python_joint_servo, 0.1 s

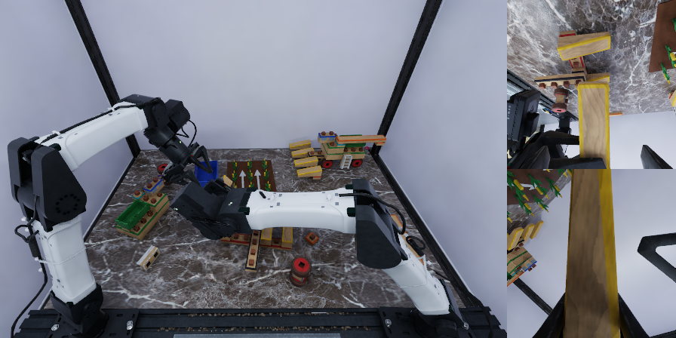R joints 78 135 119 -33 70 -94, 289 89 209, 97 -1 -26, 18 76 63, 31. L joints -27 109 107 -80 34 -104, 305 151 215, -12 -57 -81, 97 -23 1, 72. Camera -179 3 660, 76 1 -65, 0 -100 -1
right.servo_j([1.365, 2.348, 2.078, -0.570, 1.227, -1.639])
right.gripper.move(0.031)
left.servo_j([-0.470, 1.896, 1.867, -1.395, 0.598, -1.810])
left.gripper.move(0.072)

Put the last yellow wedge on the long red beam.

right.servo_j([1.365, 2.352, 2.083, -0.577, 1.221, -1.637])
right.gripper.move(0.000)
left.servo_j([-0.504, 1.902, 1.824, -1.329, 0.595, -1.841])
